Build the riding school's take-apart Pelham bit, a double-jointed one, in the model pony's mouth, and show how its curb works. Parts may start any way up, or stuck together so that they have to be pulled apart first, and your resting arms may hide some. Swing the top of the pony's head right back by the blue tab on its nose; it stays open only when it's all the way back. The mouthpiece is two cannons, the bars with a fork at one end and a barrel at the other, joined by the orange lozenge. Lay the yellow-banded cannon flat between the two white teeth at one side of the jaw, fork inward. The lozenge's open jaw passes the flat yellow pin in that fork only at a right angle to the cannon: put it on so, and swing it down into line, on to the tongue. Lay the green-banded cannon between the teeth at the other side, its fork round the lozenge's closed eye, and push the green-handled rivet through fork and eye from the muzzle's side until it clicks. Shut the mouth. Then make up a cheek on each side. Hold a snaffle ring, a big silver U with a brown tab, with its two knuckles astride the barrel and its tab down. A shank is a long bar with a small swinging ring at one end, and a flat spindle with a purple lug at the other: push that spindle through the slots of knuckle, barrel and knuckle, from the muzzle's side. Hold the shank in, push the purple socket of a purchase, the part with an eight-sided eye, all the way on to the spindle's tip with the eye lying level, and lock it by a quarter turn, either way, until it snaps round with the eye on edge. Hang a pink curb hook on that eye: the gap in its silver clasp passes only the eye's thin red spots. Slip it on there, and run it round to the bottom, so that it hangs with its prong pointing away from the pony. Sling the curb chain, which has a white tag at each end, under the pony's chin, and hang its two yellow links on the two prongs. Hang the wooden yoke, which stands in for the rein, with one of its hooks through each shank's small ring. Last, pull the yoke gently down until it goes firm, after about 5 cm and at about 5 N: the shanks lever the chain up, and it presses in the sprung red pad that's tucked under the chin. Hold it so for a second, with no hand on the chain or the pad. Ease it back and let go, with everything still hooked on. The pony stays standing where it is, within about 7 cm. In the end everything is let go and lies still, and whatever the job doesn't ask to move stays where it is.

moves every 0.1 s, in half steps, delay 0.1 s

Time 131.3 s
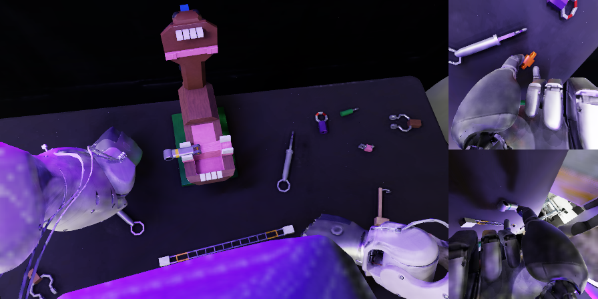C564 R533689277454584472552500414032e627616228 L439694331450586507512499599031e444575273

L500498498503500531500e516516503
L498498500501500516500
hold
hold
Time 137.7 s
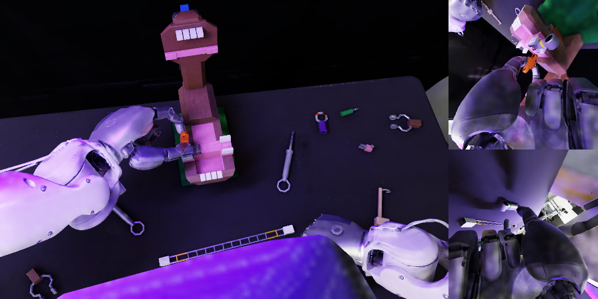C564 R533689277454584472552500414033e627616228 L483652329568572515480499598018e405574253

L508502500499498494490
L508502500
L506502499501500496490
L506502499
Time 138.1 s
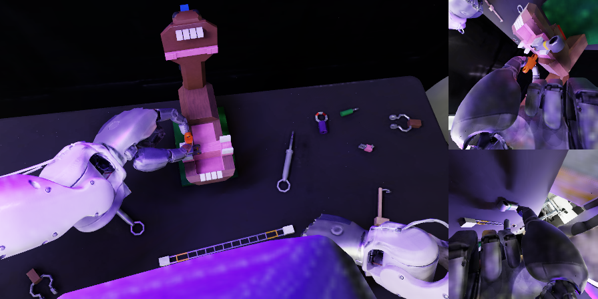C564 R533689277454584472552500414033e627616228 L485652328570570515480500598018e405576253

L506502499501498496490
L506500499499498496490
L506502499499500496490
L506502499501500496490
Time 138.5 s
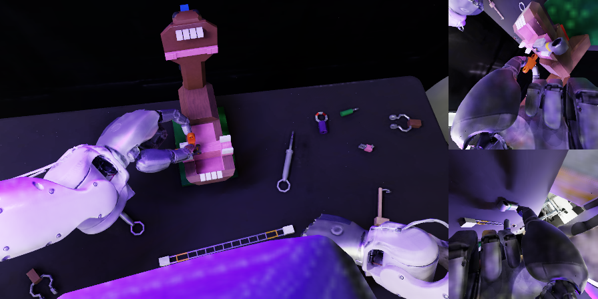C564 R533689277454584472552500414033e627616228 L486653328572568516479500598018e405577254

L506502499501498496490
L506500499501498496490
L506500499501500496490
L508502500501500496490
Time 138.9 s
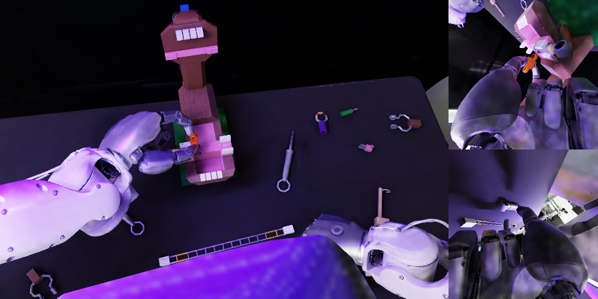C564 R533689277454584472552500414033e627616228 L487653328574565516478500598018e406579254

L504502499
L500500500
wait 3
L500502500500500498490
L502504500503498497490
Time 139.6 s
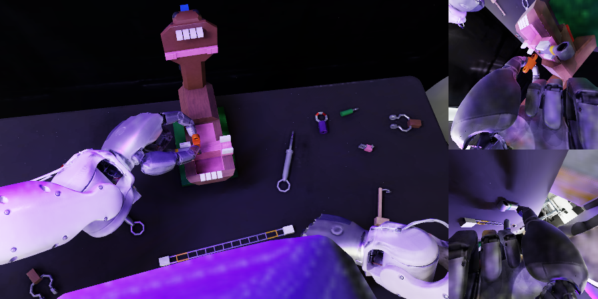C564 R533689277454584472552500414033e627616228 L488653328575564517478501597018e406580254

L502506500
L500508500504498499490
L500506500
L502506500
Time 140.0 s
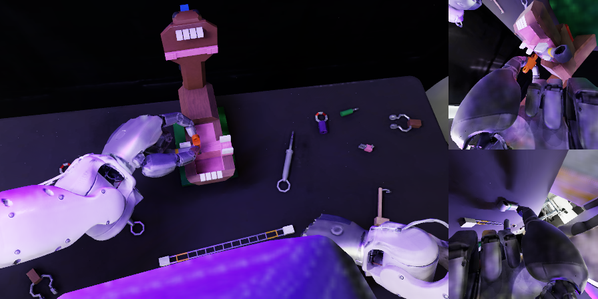C564 R533689277454584472552500414033e627616228 L488654328575563520476499597018e406582254

L502506500
L500506498e495516495
L500508498e493516494
L498510500
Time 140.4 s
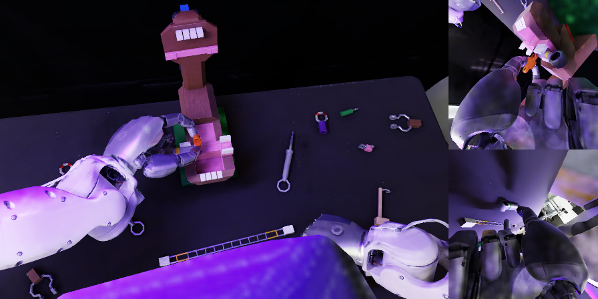C564 R533689277454584472552500414033e627616228 L489655328576562520476497597018e406583254

L500500500
L500500500500500500490
hold
hold
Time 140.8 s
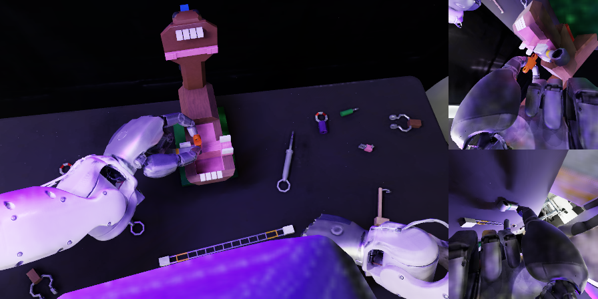C564 R533689277454584472552500414033e627616228 L489655329576562520476497597018e405584254

L498500498
L497498497498500500490
L497498497
L498502500
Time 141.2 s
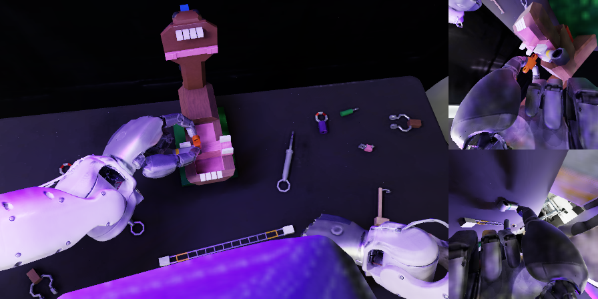C564 R533689277454584472552500414033e627616228 L488655328576562520476498597018e405584254

L500506500
L500504500
L500500500
hold
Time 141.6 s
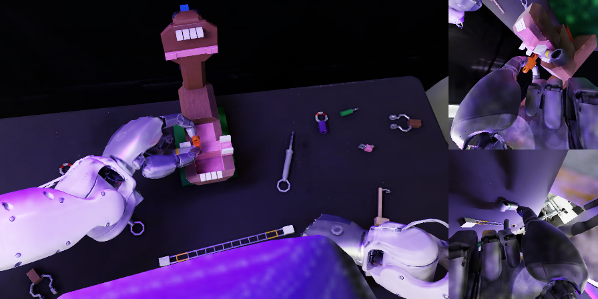C564 R533689277454584472552500414033e627616228 L488655328576562520477498597018e405584254

hold
hold
L500498500
L502496500
L502496500
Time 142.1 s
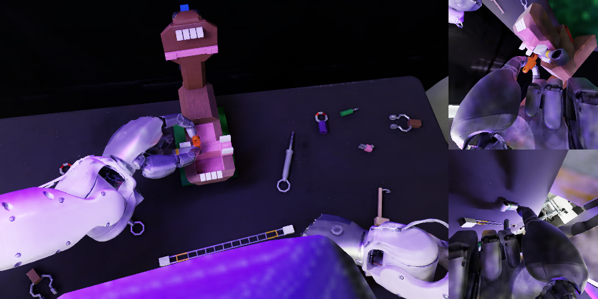C564 R533689277454584472552500414033e627616228 L488655328576562520476498597018e405584254

L502500500
L502502500
L500502500
L500500500
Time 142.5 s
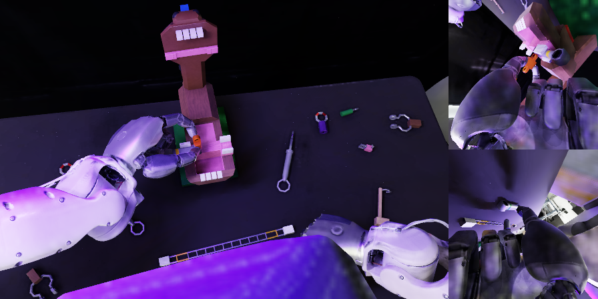C564 R533689277454584472552500414033e627616228 L488655328576562520476498597018e405584254

hold
L498498500
L498498498
hold
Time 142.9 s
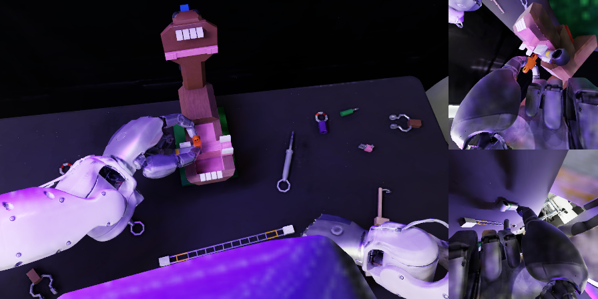C564 R533689277454584472552500414033e627616228 L488655328576562520476498597018e405584254

L502494502
L501492504
L502494502
L502500500
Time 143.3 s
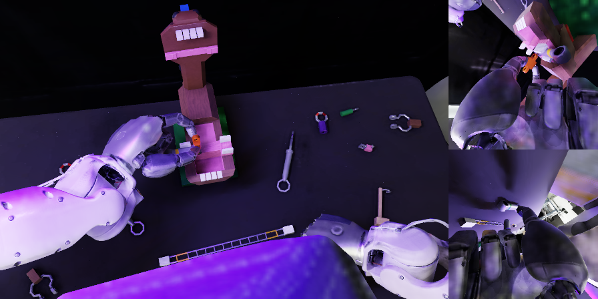C564 R533689277454584472552500414033e627616228 L488655328576562520476498597018e405584254

L502504500
hold
L500502498
L500500500
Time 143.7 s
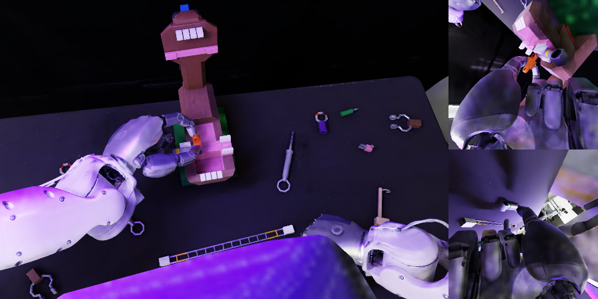C564 R533689277454584472552500414033e627616228 L488655329576562520476498597018e405584254

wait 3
L501500496
L501498494
L501496496
L500500498
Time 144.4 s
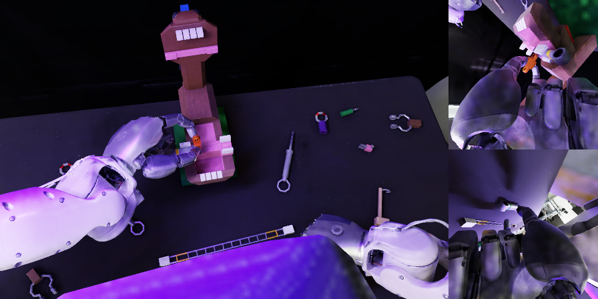C564 R533689277454584472552500414033e627616228 L488655328576562520476498597018e405584254

L500504498
L500504500
L502502500
L502504498
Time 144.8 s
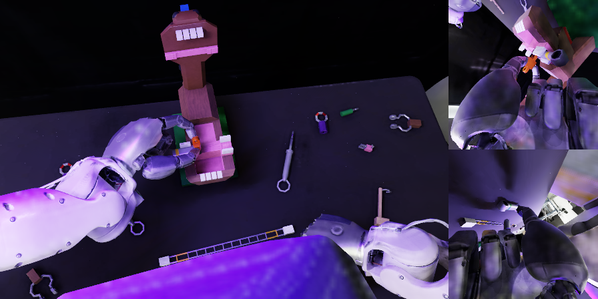C564 R533689277454584472552500414033e627616228 L488656328576562520476498597018e405584254

Le495512495
L502502500e493514494
L500504500
L500504500
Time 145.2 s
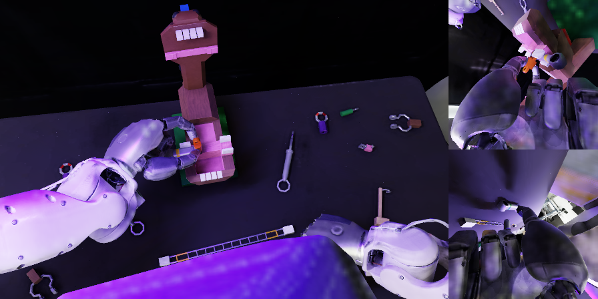C564 R533689277454584472552500414033e627616228 L488657328576562520476498597018e405586253

L500504500
L502504500
hold
hold
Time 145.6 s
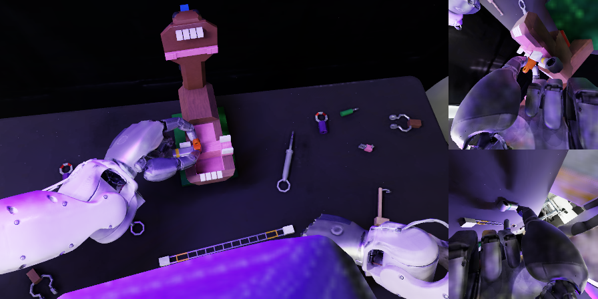C564 R533689277454584472552500414033e627616228 L488658328576562520476498597018e405587254

hold
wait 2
L504498499497500516490
L506498501493500531490
L506498501492500535490
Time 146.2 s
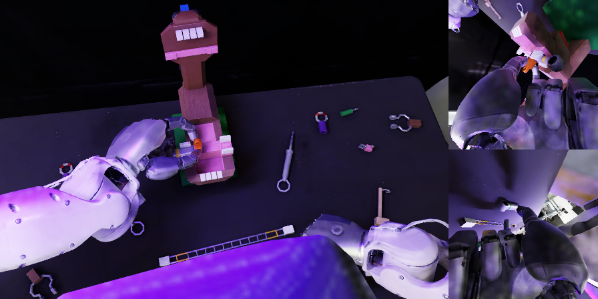C564 R533689277454584472552500414033e627616228 L489658328570569519476498597018e406583255

L506498501495500534490
L506500501495502534490
L506500501494500536490
L506500499494500536490
